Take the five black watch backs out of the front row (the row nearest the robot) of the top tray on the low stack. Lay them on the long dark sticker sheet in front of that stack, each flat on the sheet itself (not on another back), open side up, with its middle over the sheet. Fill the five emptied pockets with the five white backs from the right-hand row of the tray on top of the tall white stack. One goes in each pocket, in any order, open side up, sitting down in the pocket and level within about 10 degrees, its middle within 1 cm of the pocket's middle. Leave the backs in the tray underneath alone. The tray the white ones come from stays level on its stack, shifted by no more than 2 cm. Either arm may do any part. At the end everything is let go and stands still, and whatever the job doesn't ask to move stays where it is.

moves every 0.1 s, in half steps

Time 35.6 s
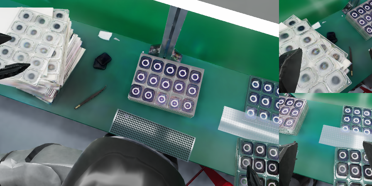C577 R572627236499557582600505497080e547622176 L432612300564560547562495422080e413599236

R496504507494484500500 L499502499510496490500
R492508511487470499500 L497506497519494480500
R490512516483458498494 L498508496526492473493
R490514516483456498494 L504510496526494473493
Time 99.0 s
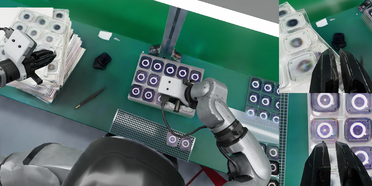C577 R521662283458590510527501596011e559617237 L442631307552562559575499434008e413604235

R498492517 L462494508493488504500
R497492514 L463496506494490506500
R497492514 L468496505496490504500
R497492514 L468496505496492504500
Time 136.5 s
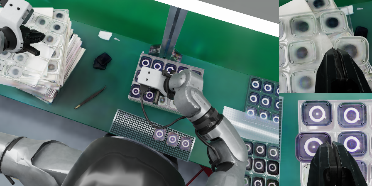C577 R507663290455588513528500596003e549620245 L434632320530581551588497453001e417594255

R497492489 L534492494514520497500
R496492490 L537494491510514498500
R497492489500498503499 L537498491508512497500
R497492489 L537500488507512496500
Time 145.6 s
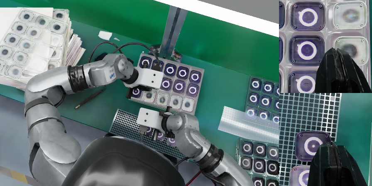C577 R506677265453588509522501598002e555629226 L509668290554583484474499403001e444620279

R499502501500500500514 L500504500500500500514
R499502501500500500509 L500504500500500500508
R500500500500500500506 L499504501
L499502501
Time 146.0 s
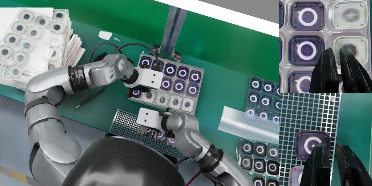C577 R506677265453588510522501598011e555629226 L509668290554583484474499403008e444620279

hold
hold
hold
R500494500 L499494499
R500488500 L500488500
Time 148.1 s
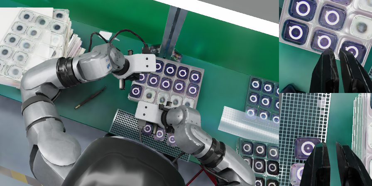C577 R505668268453588511522500597011e555627231 L498657298541591502505500400008e443614282

R499492510 L479484516499490501500
R499492510 L479482516499490501500
R499490513 L475480520500490503500e484468502
R497492511500502500500 L474480519500490503500e484466502
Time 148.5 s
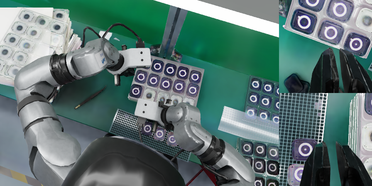C577 R505667270453588511523500597011e554626233 L494654301540592504510500401008e441611281

R497492511 L473484516497490503500
R497492511 L476488513497490503500
R497492514 L475484518497490503500
R497492511 L479486513497490503500
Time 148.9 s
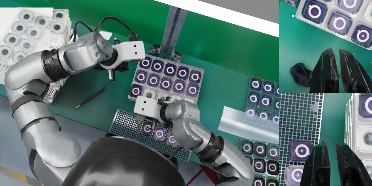C577 R504667271454588511523499597011e554626234 L490652304538592506515500401008e439607281

R499492510 L479488513497490503500
R497492511 L476486513499490501500
R497492514 L472482518500488503500e486470495
R497492514 L474480519499488501500e486470495
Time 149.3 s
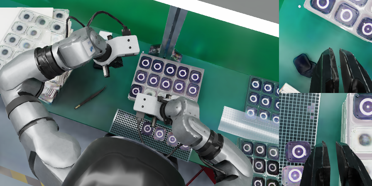C577 R504666273454588511523500597011e553625236 L486650306535593508521500402008e437604281

R497492514499502501500 L475484515499490501500
R497492514 L472488515497490503500
R497492514 L472484518499488501500
R497492511 L478486515499490501500
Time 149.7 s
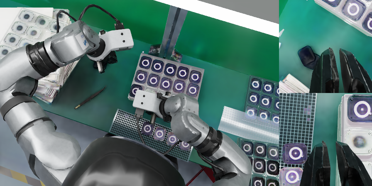C577 R504665275455588511524500597011e552625237 L481648309533594509526499404008e435601280

R497492511 L475486518500490503500
R496492513 L475484518501490501500
R496492516 L469482520501488501500
R496490516 L469482518499488501500
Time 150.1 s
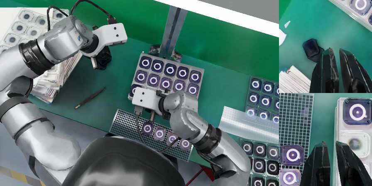C577 R503665277455588511524500597011e552624239 L478646311532594510531500405008e434599279

R497490514 L471482519499486501500
R497490514 L469482520500486503500
R496492516500502503500 L468482519500486503500
R497492514 L472486518501488501500
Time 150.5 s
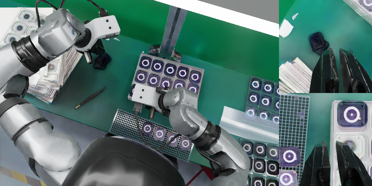C577 R503664279455588511524500597011e551623240 L473643313530595512537500407008e433596278

R496492513 L472488515500490500500
R496490513 L472484515500490500500
R496492516 L466484518501488501500
R496492516 L468482519501486501500
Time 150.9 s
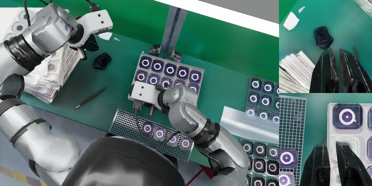C577 R503664281454588511525500597011e550623241 L468641315529595513542500409008e432595277

R496492516 L466482518500486500500
R496490516 L466482518500486500500
R496490516 L464484518501486501500
R497490514 L472486515501488501500
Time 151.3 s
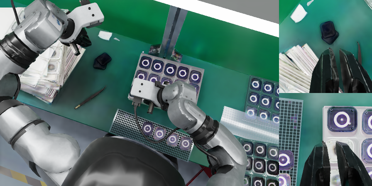C577 R503663282455588511525500597011e549622242 L464639317527595514547499412008e431593276

R497492514 L472486515500488500500
R497490514 L469486515500488500500
R496490516501502501500 L465484516500486500500
R496490516 L465484516501486501500
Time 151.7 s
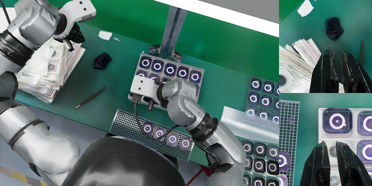C577 R502663284455588511525500597011e549622244 L460637319526595515552499415008e430592275

R496490516 L465484516501486501500
R498490517 L462484516501486501500
R498490517 L462484516501486499500
R496492513 L468486513501488499500
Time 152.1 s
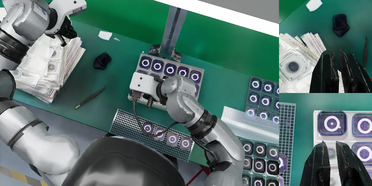C577 R502663286455589512525500597011e547621245 L454634322525595517558500419008e430591275

R495492514 L469488512501490499500
R495492514 L468488513501488499500
R498490517 L462488514503486500500
R496490516 L462488514503486500500
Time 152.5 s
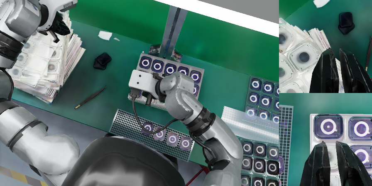C577 R501662288455588512525500597011e546620246 L449633324524595519563500422008e429591274

R496490516500502503500 L462488514501488501500
R496492516 L465488514500488500500
R495492514 L466490512500488500500
R496490513 L472492509501490499500
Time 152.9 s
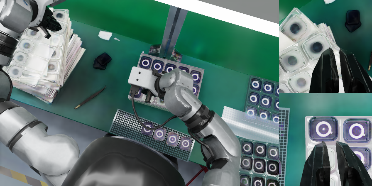C577 R501662290455588512526500597011e545620247 L444631326523595521567500426008e429590274

R497490511 L478494506501492499500
R495490511 L479494508501484499500
R495492511 L476494508501474499500
R496494513 L478496506503472497500
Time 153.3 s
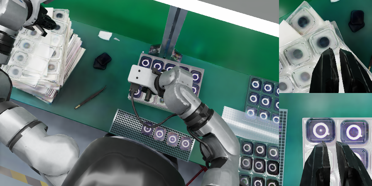C577 R501662291455589512526500597011e544619248 L441631327522595523573500432008e429590274

R495494511503502503500 L483496506504474496500
R496494510 L487496505504476496500
R496494510 L485496505504476496500
R497496509 L485498505504478496500
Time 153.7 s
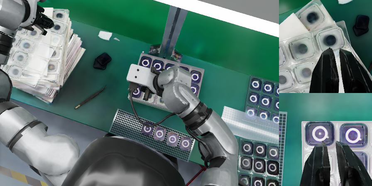C577 R500662292454588512526500597011e544619248 L439631327520594528581500442008e429590274

R497496509 L486498503504480496500
R496496507 L486498503504480496500
R497496509500502503500 L486498503504480496500
R496496507 L487498505504480496500
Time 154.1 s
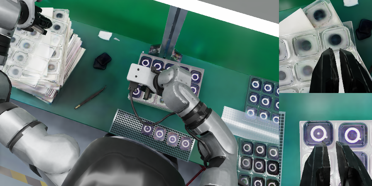C577 R500663292454588512527501596011e543619248 L437631328518593532587500450008e429590273

R496496507 L489496503504480496500
R496496507 L490500504504480496500
R496496507 L492502503504482496500
R496496507 L493504504504482496500
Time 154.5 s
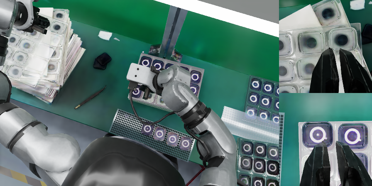C577 R500664292454588512527501596011e543619248 L436632329515592536591501459008e428591273

R496496507501502501500 L499504504504482496500
R497498506 L499502504504484496500
R497496506 L500498503503490494500e498492496
R499496504 L499496501501494496500e498488496
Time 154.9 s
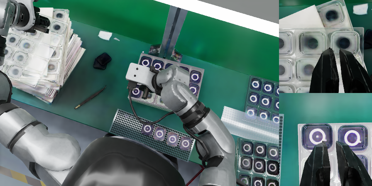C577 R499664293454588512527501596011e542620249 L436632330514591539594500466008e428592273

R499496504
R499494504 L491508495
R500496503 L494502497
R500496503 L496498499
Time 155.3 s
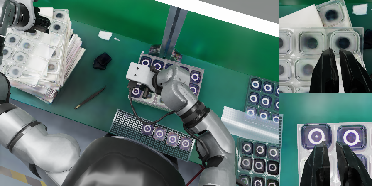C577 R499664293454588512528501596011e542620249 L436633329514591538594500466008e428591273

R500496503
hold
hold
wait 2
R494504500 L500504503
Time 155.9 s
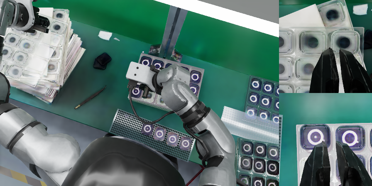C577 R499663293454588513528500596011e542619249 L435633329514591538595500467008e428591273

R489508500 L500506506
R487510502 L500508508
R492512500 L503508508
R494512500 L502506507
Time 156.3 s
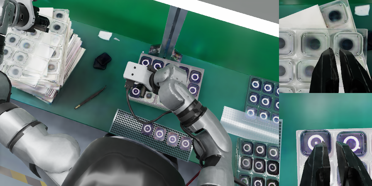C577 R497664294453587513528501596011e541620249 L435633330513591539595500468008e429591273

R496512499 L502508507
R497512497 L504510507
R497512497 L504512507
R500510497 L503510503
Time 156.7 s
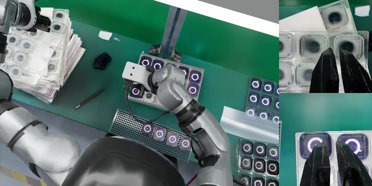C577 R496665294453587513528501596011e540620249 L435635331513591539595500468008e429592274

R500510497 L503510503
R501510496 L504510504
R503512497 L504508504
R503512497 L507506504
